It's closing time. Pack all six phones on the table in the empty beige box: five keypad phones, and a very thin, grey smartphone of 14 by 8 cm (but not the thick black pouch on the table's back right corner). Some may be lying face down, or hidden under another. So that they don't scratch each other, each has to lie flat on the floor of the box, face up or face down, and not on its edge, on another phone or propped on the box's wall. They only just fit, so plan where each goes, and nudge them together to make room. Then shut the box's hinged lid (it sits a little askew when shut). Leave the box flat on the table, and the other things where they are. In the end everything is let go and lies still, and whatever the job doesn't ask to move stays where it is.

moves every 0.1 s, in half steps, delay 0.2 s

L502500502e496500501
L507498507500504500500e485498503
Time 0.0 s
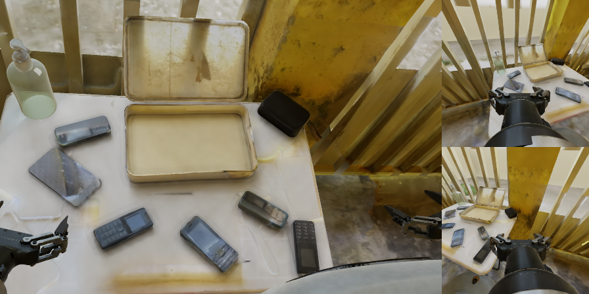C557 R625675344469559575592497540102e638633199 L457671321511557582599502486102e475625173

L516496513500508498500e470496507
L521496518500510498500e455492510
L526496523500514498500e442488516
L536496527500518498500e429484523
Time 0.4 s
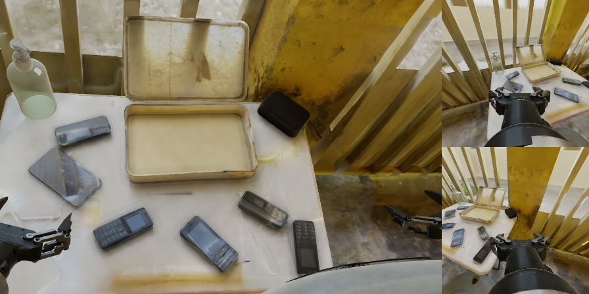C557 R625675344469559575592497540102e638633199 L459671323514556582598501482102e470624174

L540498528498520498500e419480530
L547498529497522495500e409474538
L552500528496522497500e403468549
L556504527494524497500e401462559
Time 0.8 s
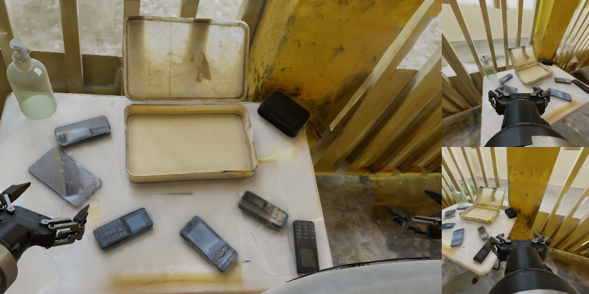C557 R625675344469559575592497540102e638633199 L466670328526556579595499470102e455620179

L561508522493526497500e397456570
L559512519490528498500e399450583
L563518512486528499500e403444594
L560522507486526501500e411438605
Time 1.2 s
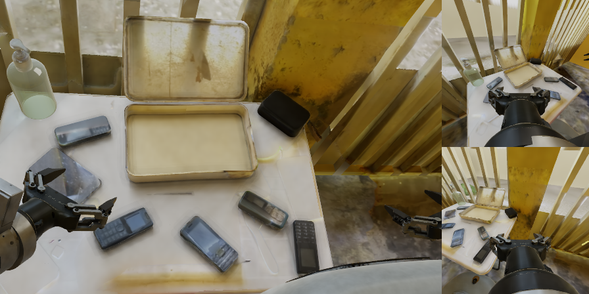C557 R625675344469559575592497540102e638633199 L479670333541558570588495453102e435612192

L559526501483526503500e419430615
L556532496481526505500e430426625
L549536491480524508500e445422632
L541538487480524510500e460418639
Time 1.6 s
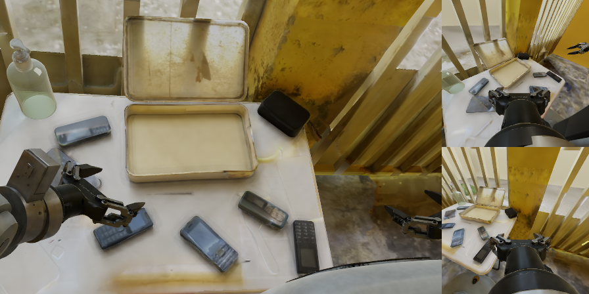C557 R625675344469559575592497540102e638633199 L492674335553566554578488438102e417598215

L536542482477522512500e475416644
L525544484479520516500e493418645
L517546483480518519500e509416646
L509546483480516521500e526418643
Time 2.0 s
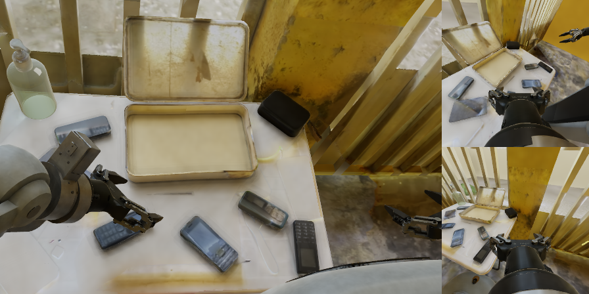C557 R625675344469559575592497540102e638633199 L501682332555577534568483428102e409582244

L499546482481516523500e541422638
L491544484483514525500e555428630
L484542489485512526500e567432622
L481536494487512526500e576438614
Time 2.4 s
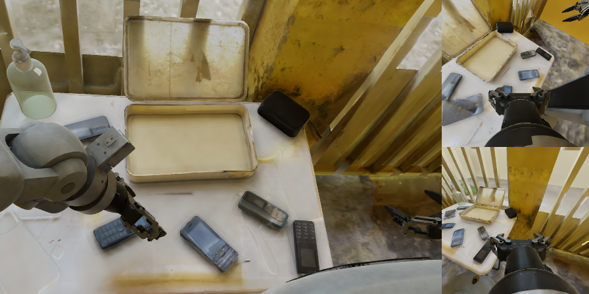C557 R625675344469559575592497540102e638633199 L503691328545588516562482423102e415565273

L474534497489510528500e583446601
L471530501493510527500e587452590
L469526502495510528500e589458580
L470520507495508526500e587464567
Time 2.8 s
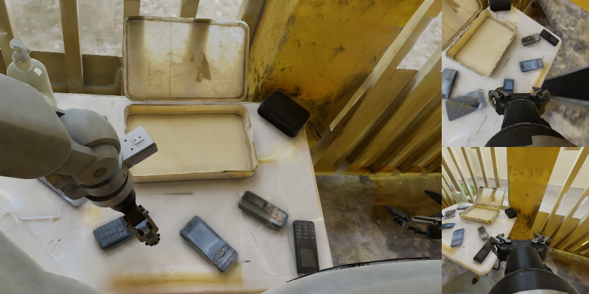C557 R625675344469559575592497540102e638633199 L499698326529596504558486420102e431553296

L473516511498506524500e585470557
L472512511500506522500e579476547
L476510510501506518500e570480538
L479506512501504514500e562484530
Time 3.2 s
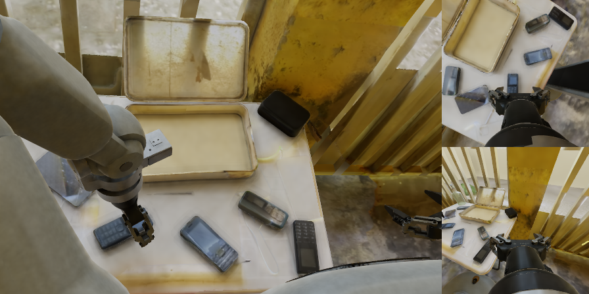C557 R625675344469559575592497540102e638633199 L494702327512599500556494417102e448545309

L483504513500504512500e549488521
L488502510500502510500e536492515
L491502506501500506500e521496508
L494502501e507498503
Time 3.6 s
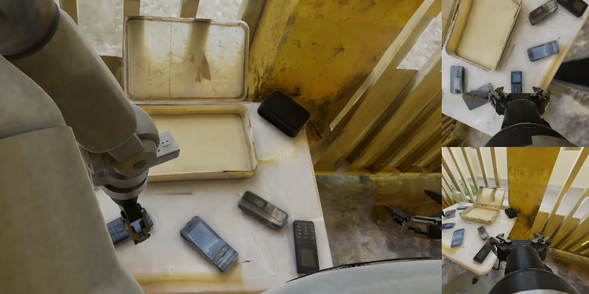C557 R625675344469559575592497540102e638633199 L491704329502600500554499416102e460542315

hold
hold
hold
hold
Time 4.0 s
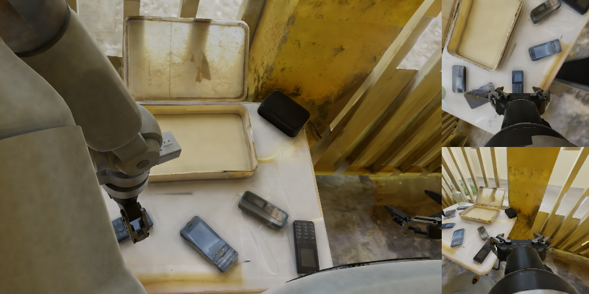C557 R625675344469559575592497540102e639633199 L490704330500600500554500416102e462542316

R488504498494498497500 L498508500500500500467
R474506497491494496500 L498516500500500500467
R449506499485490493500 L498526500500500500476
R437510498480488488500e671404567 L500534500500500500494
R426504502478484488500e753318627 L500534500
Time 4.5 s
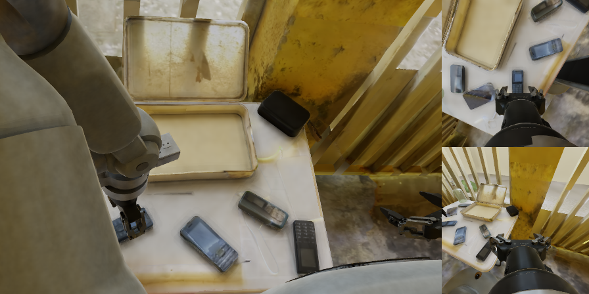C557 R622677343469564570591498542102e645630202 L490706329500600500554500416072e462544317

R424524484469480482500e743302690 L500530502
R417526485469478480500e679338731 L502520502e487524506
R417520487471478482500e612384741 L502512502e486518501
R426514492475480483500 L502504502500498500466
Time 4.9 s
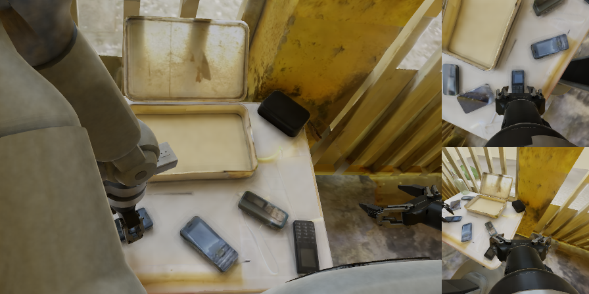C557 R610678344470576558588499547102e679607226 L489712329500600500554500416069e462550320

R433510500479482482500 L500500502500500500466
R436508504481484482500 L502500500500500500476
R438512503481484482500 L500500500500500500489
R440514503481484480500 L500500500500500500489
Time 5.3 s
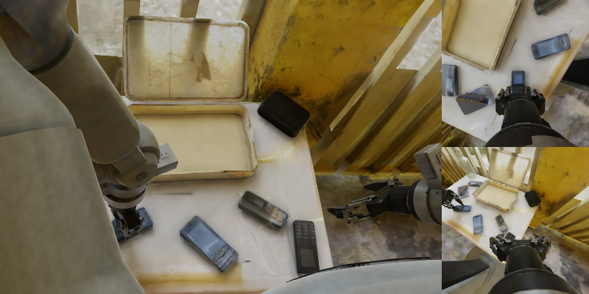C557 R594681342473589538582500557102e690584275 L489713330500600500554500416047e461551320

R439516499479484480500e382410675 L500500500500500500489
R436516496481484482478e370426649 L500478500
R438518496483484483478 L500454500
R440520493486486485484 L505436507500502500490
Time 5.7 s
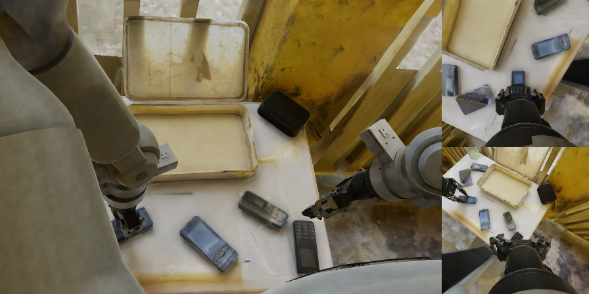C557 R582684340482596521577500564099e672564314 L489713330500600500554500416047e461550320

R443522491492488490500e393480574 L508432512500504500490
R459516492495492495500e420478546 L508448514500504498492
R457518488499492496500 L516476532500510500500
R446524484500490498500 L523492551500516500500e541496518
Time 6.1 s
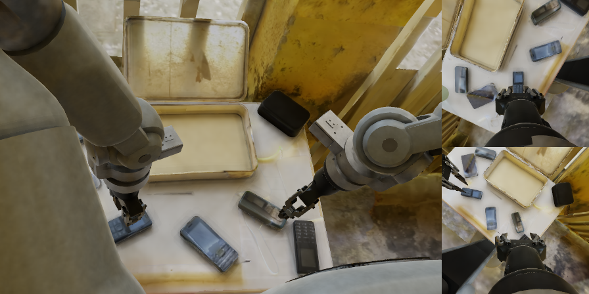C557 R570688338489599511571500571080e650557333 L490701332500600500553500415037e461541315

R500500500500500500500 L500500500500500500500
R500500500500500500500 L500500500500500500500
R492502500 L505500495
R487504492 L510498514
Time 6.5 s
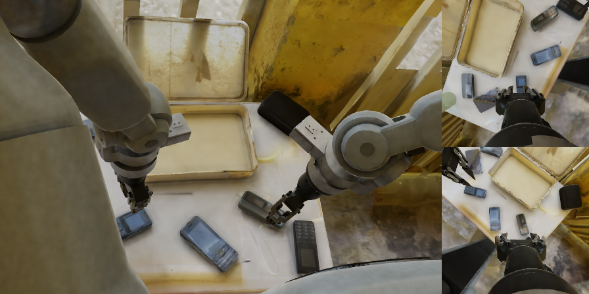C557 R565690337490599510569499573080e642557337 L492699335500600500549500413036e464539315

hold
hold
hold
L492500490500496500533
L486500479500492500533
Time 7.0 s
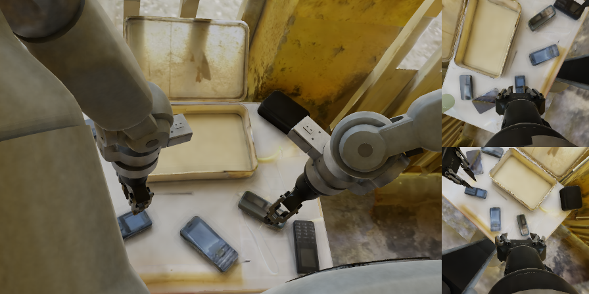C557 R564690337490599510568499573080e641557338 L493699336500600500548499412036e465539316

L479506470500490500523
L480514466502490500506
L488528475500494500500
L499538486
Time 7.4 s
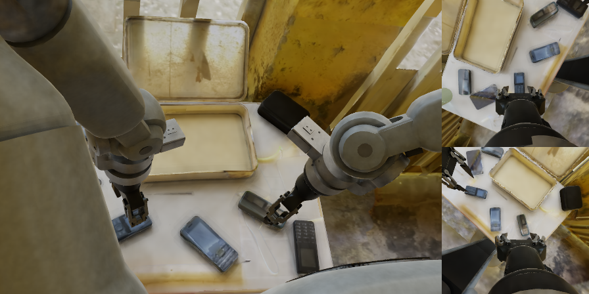C557 R564690336490599510568499573080e641557338 L490700333500600501552501415068e462540315

L500526500
L499522504
L499524504
L500524500
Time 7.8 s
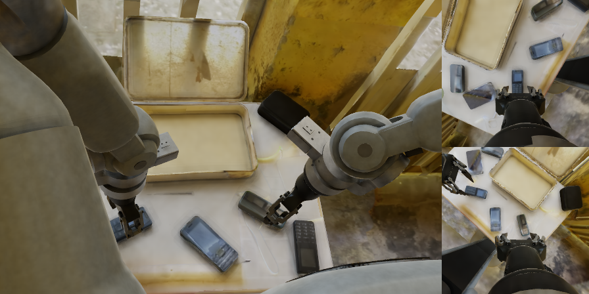C557 R564690336490599510568499573080e641557338 L489706330500600500554500416068e461544317

L502516502
L502514502
L501512504
L502512502
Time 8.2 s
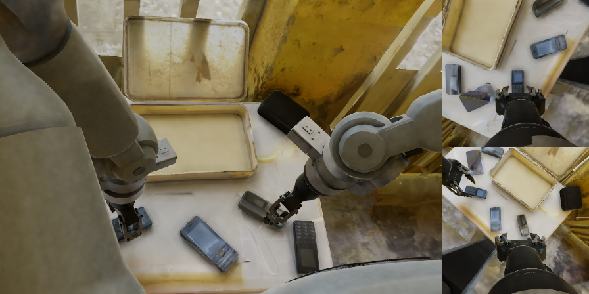C557 R564690336490599510568499573080e641557338 L489710329500600500554500416068e461548319

L501512504
L502512502
L501508504
L504508503e490512500
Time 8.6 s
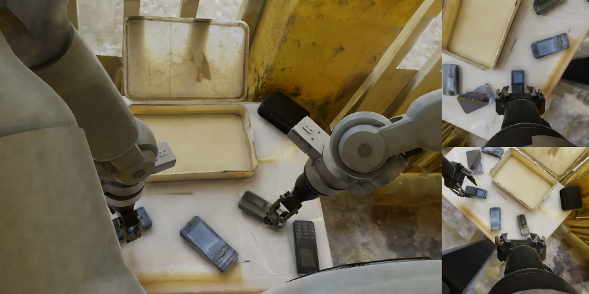C557 R564690336490599510568499573080e641557338 L488712329500600500554500416068e461550320

L504504503502500500466e490508498
L500502500502498500466
L500500500500498500476
L500500498500500500488
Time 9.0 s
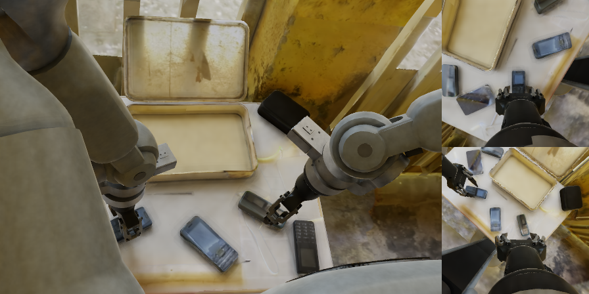C557 R564690336490599510568499573080e641557338 L489714330499600501554501416053e460552320

L502500498500500500488
L502500500500500500488
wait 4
L500476500
L500452500
L502436509500502498490
Re486484501 L506432511500504500490
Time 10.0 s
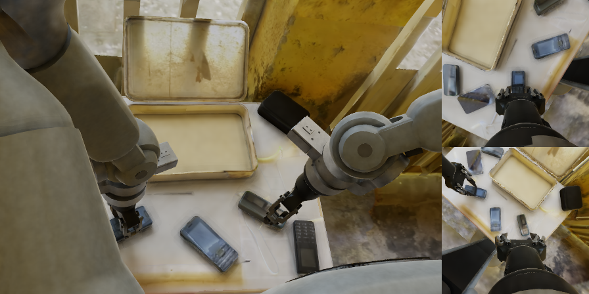C557 R564690336490599510568499573080e641557338 L489711330499600500554501416047e460549319

Re482480501 L503446515
R490504498 L516474534500510500490
R477512492 L523490553500516500490e542494516
R457522482500496500500 L527496574502518498490e545502523
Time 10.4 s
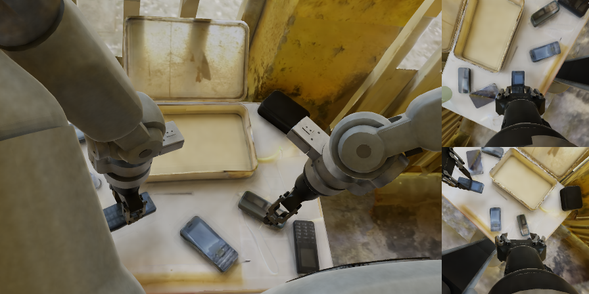C557 R564690336490599510568499573080e638556339 L490700333499600500551500414047e462540314

R443526477 L529498575502520498490
R438528474 L527500574502518500490
R438528474498496500500 L529498575502518500490
R438530474 L527500574502518500490e517524519
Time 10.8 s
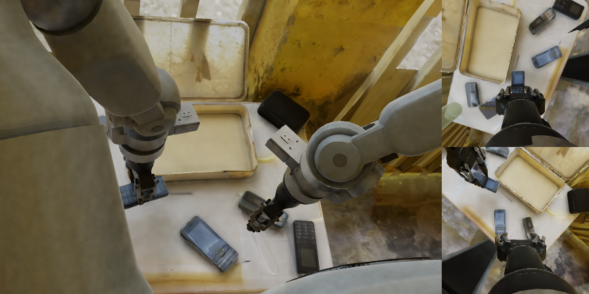C557 R555694333490599510567499574080e628559343 L496699345500600499539499408047e469541318

R441528479500496502500 L526500570502516500490e509526518
R462518485e481546513 L517500548502510498490
R472514487e494548509 L513502541502508498490
R470514486 L514506535502508500490
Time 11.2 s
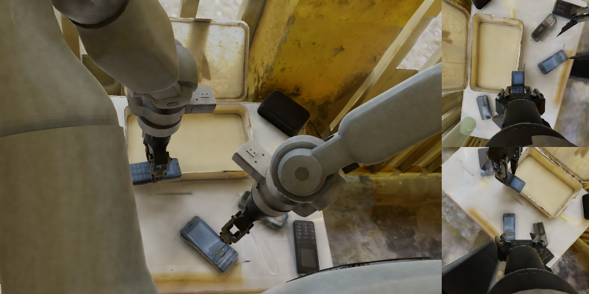C557 R544699329490599510565499576080e616566348 L501699357500600500528500404047e474545322

R470514486500498500500 L514504535502508500490
R476512489e487534506 L513502529500508500490e491522506
R479510490e497538504 L507502526e483522505
R483508491 L508502520500502498490
